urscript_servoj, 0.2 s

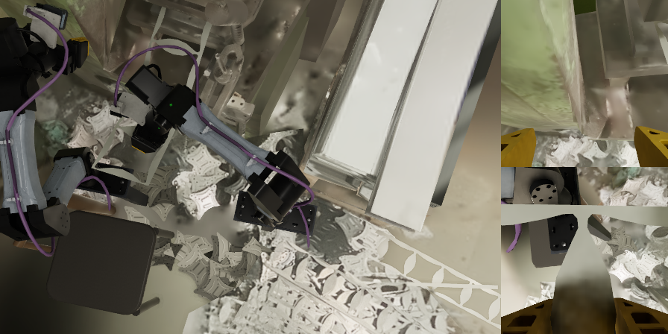R joints 62 88 78 -58 -26 -12, 98 88 905, -23 50 -83, 94 -10 -32, 35. L joints 18 52 65 -53 19 20, 263 277 1003, 79 -9 -61, -16 -99 -6, 64. Camera -109 -204 1969, 17 3 -98, 20 -98 0
servoj([1.0826, 1.5347, 1.3592, -1.0161, -0.4524, -0.2157]) # right
rq_move(158) # right
servoj([0.3136, 0.9074, 1.1276, -0.9233, 0.3368, 0.3424]) # left
rq_move(80) # left

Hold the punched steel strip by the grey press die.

servoj([1.2022, 1.4561, 1.3514, -1.0511, -0.3926, -0.1000]) # right
rq_move(255) # right
servoj([0.3021, 0.9214, 1.1579, -1.0691, 0.4792, 0.5901]) # left
rq_move(81) # left
